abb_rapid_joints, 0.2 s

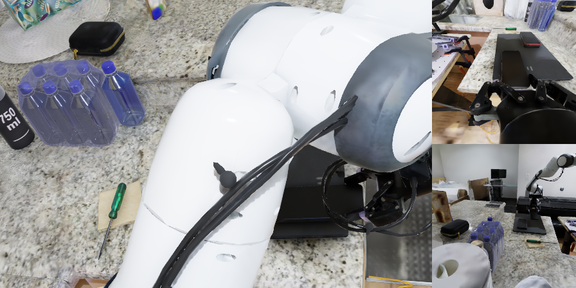R joints -42 40 -6 -106 43 93 22, 421 -214 36, 7 87 -49, 100 -7 1, 74. Camera -144 -184 789, 69 21 -69, 6 -97 -24
MoveAbsJ [-42.0,40.3,-6.1,-105.6,43.1,92.9,21.9], vmax, fine, tool0;
g_MoveTo 74.1;

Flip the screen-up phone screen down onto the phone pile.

MoveAbsJ [-42.8,42.1,-6.0,-103.1,42.4,90.5,22.3], vmax, fine, tool0;
g_MoveTo 34.7;
